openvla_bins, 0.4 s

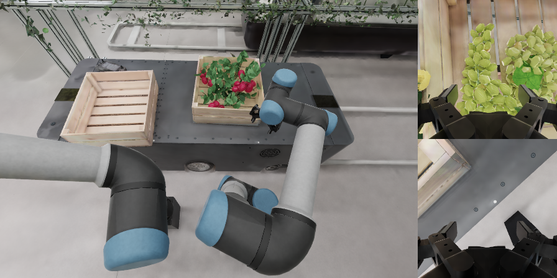R 250 -59 844, -3 51 86, 72 61 -34, 85. L -468 366 180, 32 94 11, -93 33 -17, 84. Camera 832, 2 -51 -86

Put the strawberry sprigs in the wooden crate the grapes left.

128 128 128 128 128 128 255 123 118 131 128 128 128 255
